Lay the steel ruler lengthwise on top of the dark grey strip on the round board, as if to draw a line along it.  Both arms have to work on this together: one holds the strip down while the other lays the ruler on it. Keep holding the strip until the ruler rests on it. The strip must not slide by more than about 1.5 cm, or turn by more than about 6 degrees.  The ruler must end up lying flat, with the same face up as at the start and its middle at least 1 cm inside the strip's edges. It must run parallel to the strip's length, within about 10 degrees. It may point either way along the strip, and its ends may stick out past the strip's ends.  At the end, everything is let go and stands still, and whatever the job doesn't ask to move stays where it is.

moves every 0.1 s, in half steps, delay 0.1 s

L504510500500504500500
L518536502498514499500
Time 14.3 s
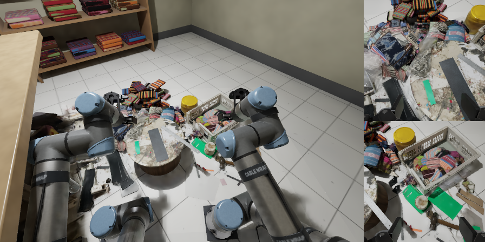C548 R561647379498588548600500505087 L427645372496587549600503503087

L537574502498530496500
L560618502499550494500
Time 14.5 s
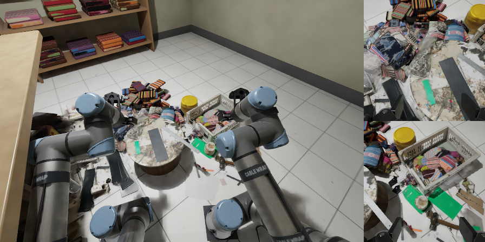C548 R561647379498588548600500505087 L428647372497587549600502501087

L583660496500566493500
L605692488504580490500
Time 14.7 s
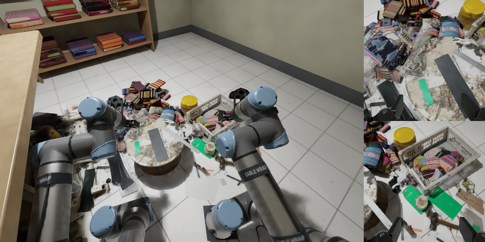C548 R561647379498588548600500505087 L430651372500588548600502496087

L619714476507590488500
L630720461513594487500
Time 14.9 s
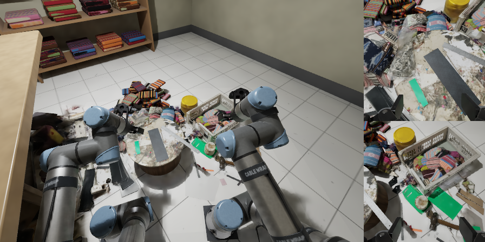C548 R561647379498588548600500505087 L437664372512588547597500477087

L635716447518594486500
L633698439524590484500
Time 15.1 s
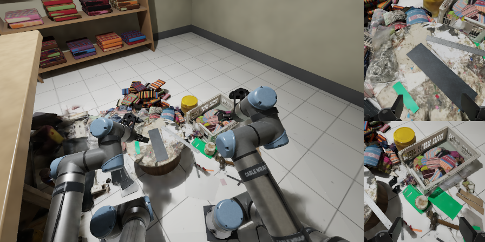C548 R561647379498588548600500505087 L444678370523586545591498458087

L621674435526580485500
L604642440526566485500
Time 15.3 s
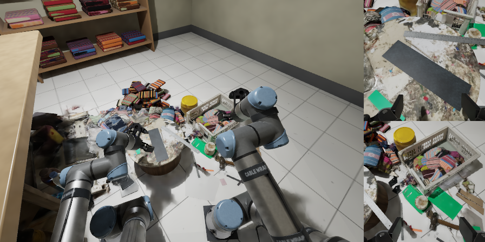C548 R561647379498588548600500505087 L452690366534583543581497441087

L579602450521548489500
L552566466514530492500
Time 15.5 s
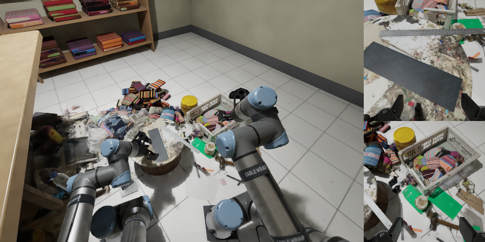C548 R561647379498588548600500505087 L459699363543580542571498430087

L529536480509518496500
L514518490504508498500
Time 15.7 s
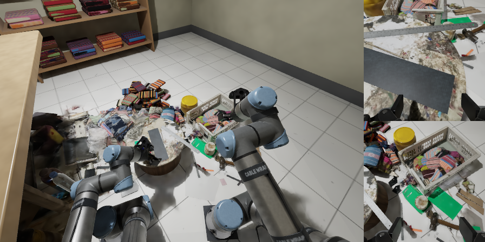C548 R561647379498588548600500505087 L463704360548578541566499424087

L506508494
L503504499
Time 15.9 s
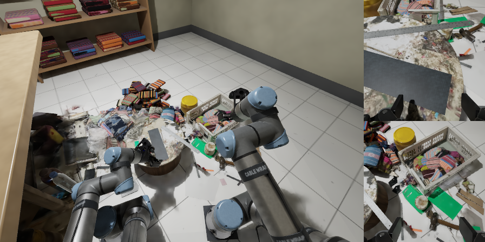C548 R561647379498588548600500505087 L464705359549577541564500423087

hold
R486510510497494498500
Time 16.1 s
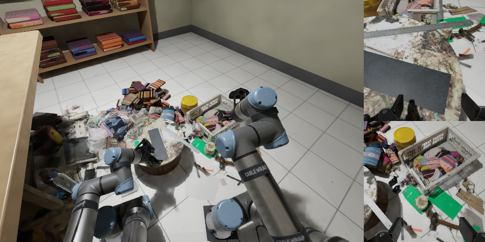C548 R561647379498588548600500505087 L464706359549577541564500423087

R446540537489480495500
R387584571477460488500
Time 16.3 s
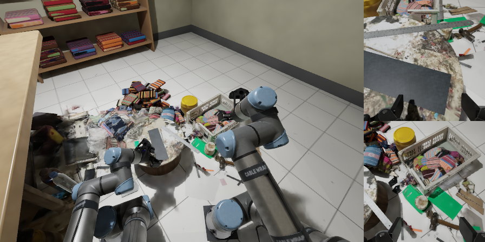C548 R560647379498588547600500505087 L464706359549577541564500423087

R319638601464438482500
R339624588467446484500
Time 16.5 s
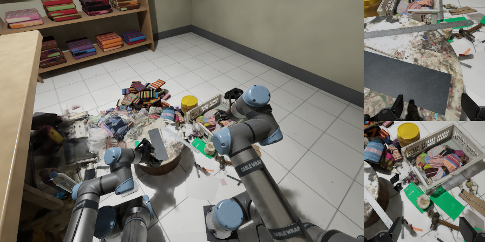C548 R555651382497590543599498512087 L464706359549577541564500423087

R294668588461432480500
R341630561471448486500
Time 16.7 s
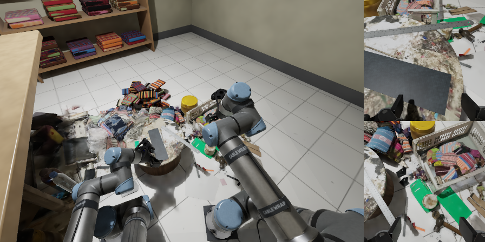C548 R544660389495593536597496525087 L464706359550577541564500423087

R301672554464434482500
R347634536472450487500
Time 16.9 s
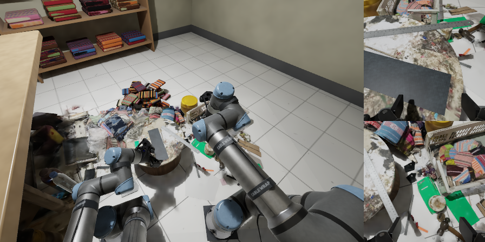C548 R534669393495596528593494537087 L464706359550577541564500423087

R314674525466438483500
R300698509461432483500
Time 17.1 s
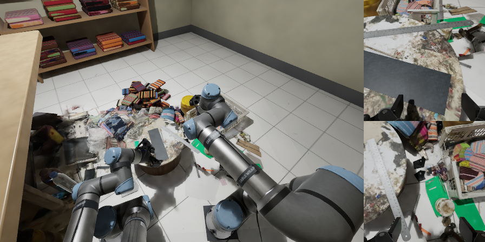C548 R523678396495598521587494548087 L464706359550577541564500423087

R338664502469444485500
R345666490469446485500
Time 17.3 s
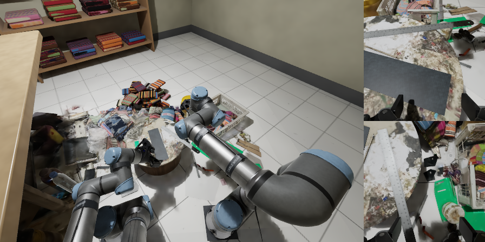C548 R512689397496599513580495559087 L464706359550577541564500423087

R380632484476458490500
R417594486483470494500
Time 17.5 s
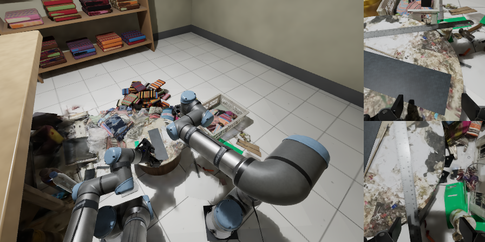C548 R503699396498600506573497569087 L464706359549577541564500423087

R447560490489482495500
R471532494494490499500
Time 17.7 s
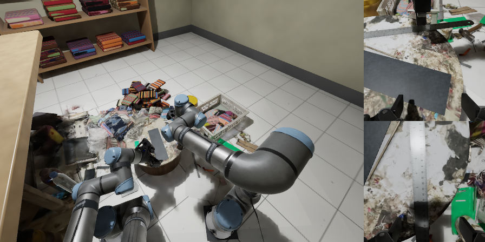C548 R498705396500600502568499573087 L464706359549577541564500423087

R485514498
R491506499
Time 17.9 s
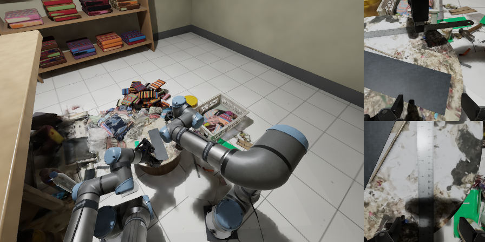C548 R495708395500600500566500575087 L464706359549577541564500423087

R493502500
R496500500
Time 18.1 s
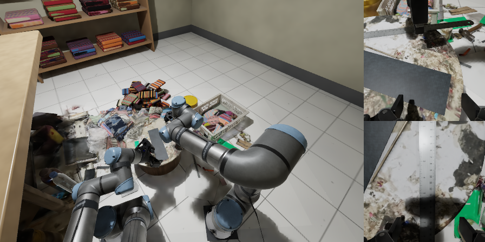C548 R495708395500600500565500576087 L464706359549577541564500423087

hold
hold
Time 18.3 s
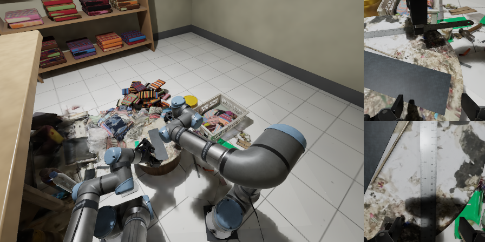C548 R494709395500600500565500576087 L464706359549577541564500423087

hold
hold
R502500501500500500460 L501502498500500500460
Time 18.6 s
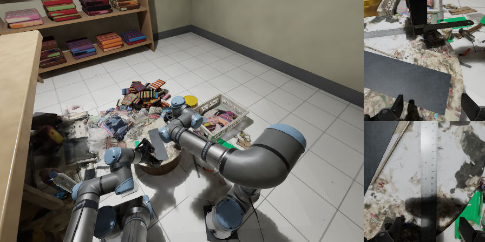C548 R494709395500600500565500576087 L464706359549577541564500423087

R500502500500500500460 L501504498500500500460
R500502500500500500460 L501504498500500500460
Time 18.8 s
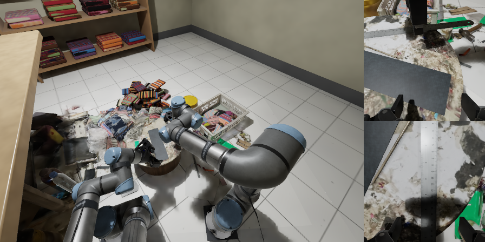C548 R494709395500600500565500576087 L464706359549577541564500423087

R500504500 L501506498
R498506499500500500461 L501508498500500500460
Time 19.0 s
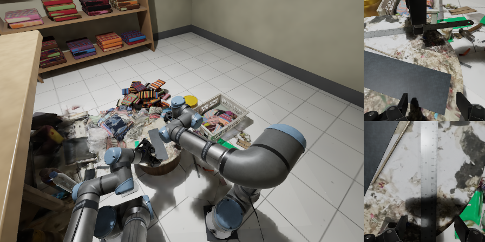C548 R494709395500600500565500576069 L464706359549577541564500423068

R498506499500500500475 L501508498500500500460
R499508497500500500489 L501508498500500500460
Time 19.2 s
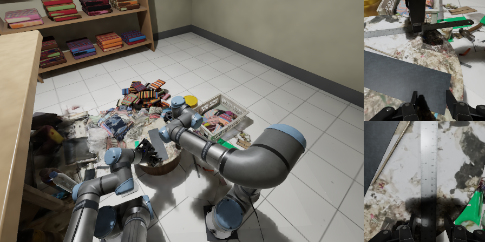C548 R494709395500600500565500576048 L464706359549577541564500423047

R501510498500500500490 L501510498500500500460
R501508498 L501508498500500500461
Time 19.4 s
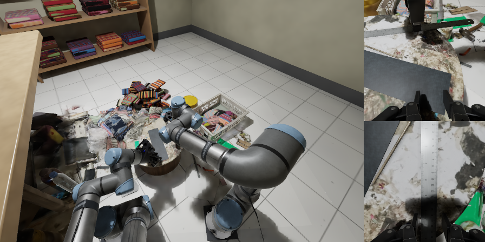C548 R494709395500600500565500576040 L464706359549577541564500423039

R501508498 L501508498500500500475
R501508498 L501508498500500500488
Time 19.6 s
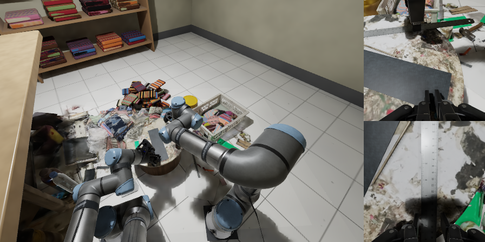C548 R494709395500600500565500576037 L464707359549577541564500423009

R501506498 L500508500500500500493
R501506498 L500508500
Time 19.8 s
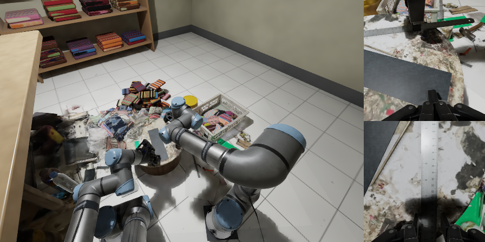C548 R494709395500600500565500576037 L464707359549577541564501423001

R501504498 L500506500
L500504500
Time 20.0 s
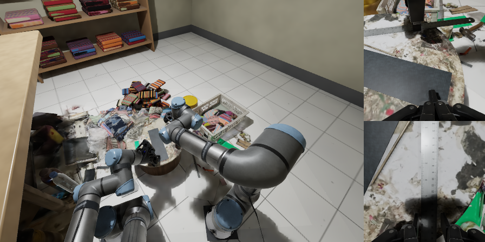C548 R494710395500600500565500576037 L464708359549577541564501423000

hold
hold
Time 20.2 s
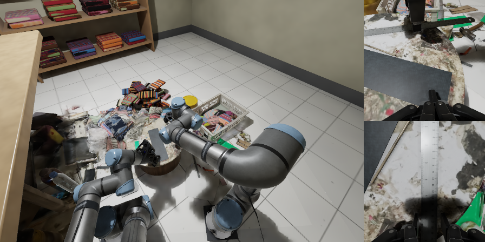C548 R494710395500600500565500576037 L464708359549577541564501423000

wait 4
R500500500500500500463 L501502498
R500500500500500500463
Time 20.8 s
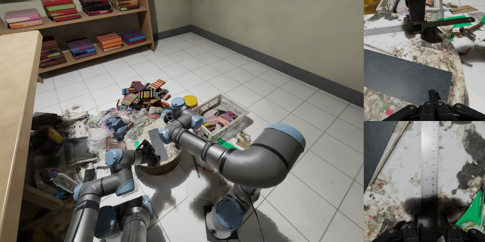C548 R494710395500600500565500576037 L464708359549577541564500423000

R500500500500500500463 L501504498
hold
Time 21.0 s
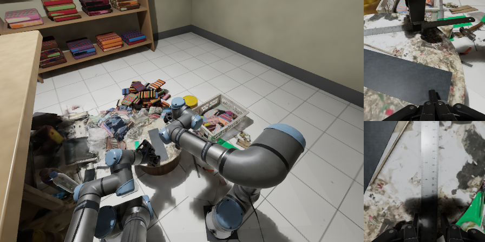C548 R494710395500600500565500576037 L464708359549577541564501423000

R500500500500500500474
R500500500500500500474
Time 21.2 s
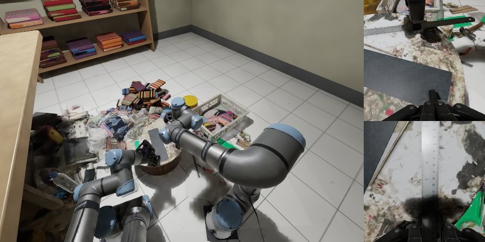C548 R494710395500600500565500576026 L464708359549577541564501423000

R500500500500500500474
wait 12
R500496500
R500492500 L501504498
R497486498 L501504498
R492478497 L501504498
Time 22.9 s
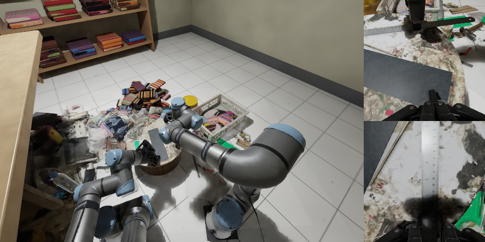C548 R494710395500600500565500576026 L464708359549576541564501423000

R483478494500502500490 L499504497
R474480488500506500490 L499504497
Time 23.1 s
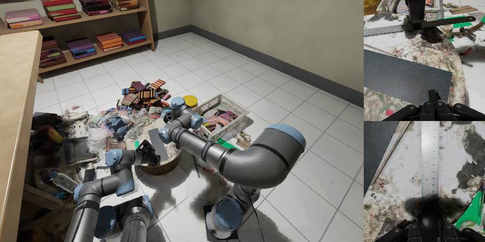C548 R494709394500600500565500576026 L464708359549576542564501423000

R466484486500512500490 L499504497
R461488483500518500490 L499504497
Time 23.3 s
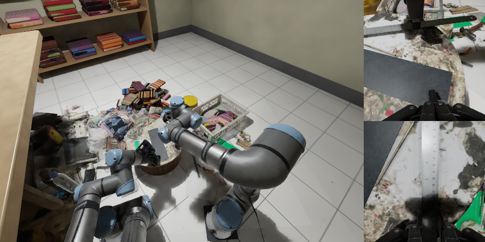C548 R492708394500600499566500575026 L464708359549576542564501423000

R460490482500522500490 L499504497
R458492481500526500490 L499504497
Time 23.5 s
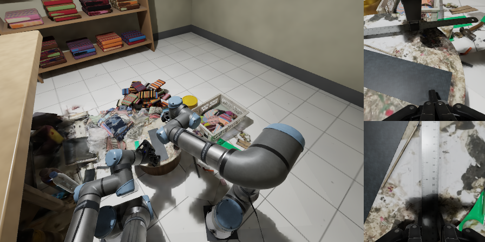C548 R490707393500600499568500573026 L464708359549576542564501423000

R458494481502528501490 L499504497
R458494481502528501490 L499504497
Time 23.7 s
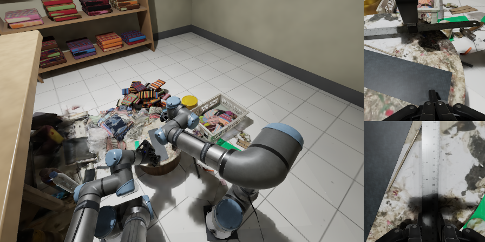C548 R488707392500600499572500569026 L464708359549576542564501423000

R458496481500528500490 L499504497
R457496482500528500490 L499504497
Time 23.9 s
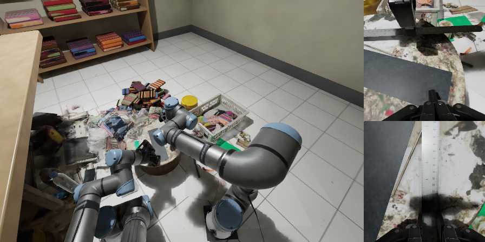C548 R485707390500600499576500565026 L464708359549576542564501423000

R455496481500528500490 L499504497
R456498480500528500490 L499504497
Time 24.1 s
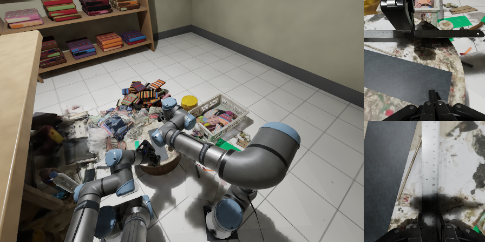C548 R483706389500600500580500561026 L464708359549576542564501423000

R456500480500528500490 L499504497
R456500480500528500490 L499504497
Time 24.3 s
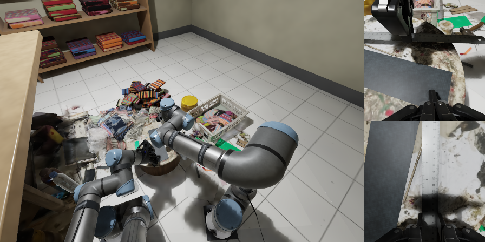C548 R480706388500600500583500556026 L464708359549576542564501423000

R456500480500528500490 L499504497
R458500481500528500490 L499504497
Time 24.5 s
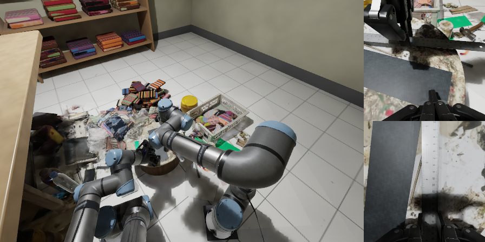C548 R478706387500600500585500552026 L464708359549576542564501423000

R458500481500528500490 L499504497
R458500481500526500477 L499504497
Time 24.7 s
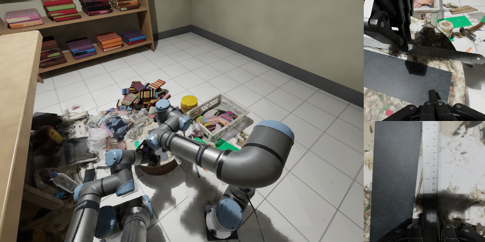C548 R475706386500600500589500546021 L464708359549576542564501423000

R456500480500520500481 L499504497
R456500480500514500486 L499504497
